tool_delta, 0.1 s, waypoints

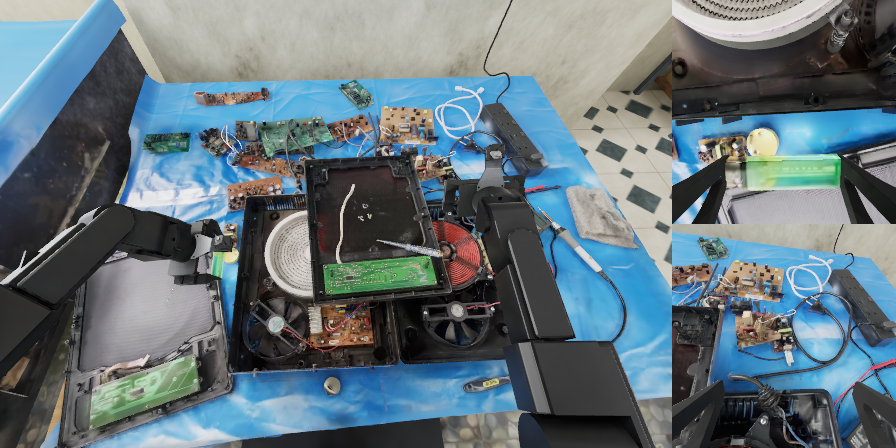R 295 509 392, 9 52 85, 99 -14 -2, 99. L -251 598 255, 36 92 15, -1 16 -99, 82. Base. Camera 673, 0 87 50, 100 0 0

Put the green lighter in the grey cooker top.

R500500500500500500500 L406518456498499479484
